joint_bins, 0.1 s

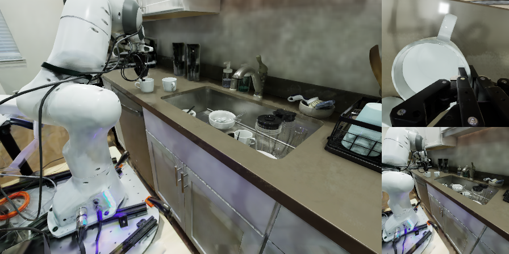R joints 37 35 22 -78 -16 105 52, 429 546 58, -2 -10 -100, -16 98 -9, 7. Camera -13 -495 337, 54 68 -49, 78 -63 -1

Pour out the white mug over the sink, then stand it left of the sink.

128 128 128 128 128 128 127 0
